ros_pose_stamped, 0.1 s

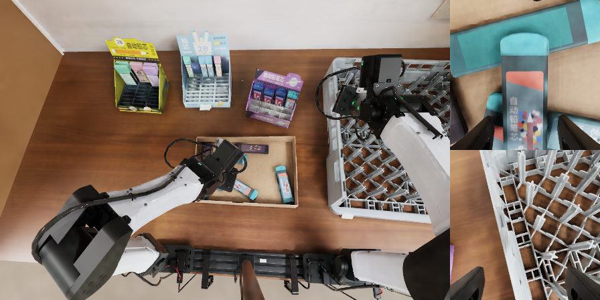R 408 -270 182, 58 -20 -79, -32 -95 0, 60. L 247 82 27, 33 -8 -94, -28 -96 -1, 44. Camera 40 10 750, 37 9 -93, 5 -100 -7
right_pose: {position: {x: 0.4080, y: -0.2704, z: 0.1824}, orientation: {x: 0.932, y: -0.155, z: 0.322, w: 0.054}}
right_gripper: {position: 0.0604}
left_pose: {position: {x: 0.2471, y: 0.0816, z: 0.0272}, orientation: {x: 0.975, y: -0.143, z: 0.171, w: 0.018}}
left_gripper: {position: 0.0441}

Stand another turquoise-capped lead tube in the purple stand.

right_pose: {position: {x: 0.4067, y: -0.2616, z: 0.1838}, orientation: {x: 0.937, y: -0.160, z: 0.307, w: 0.040}}
right_gripper: {position: 0.0612}
left_pose: {position: {x: 0.2472, y: 0.0816, z: 0.0272}, orientation: {x: 0.975, y: -0.142, z: 0.170, w: 0.018}}
left_gripper: {position: 0.0217}
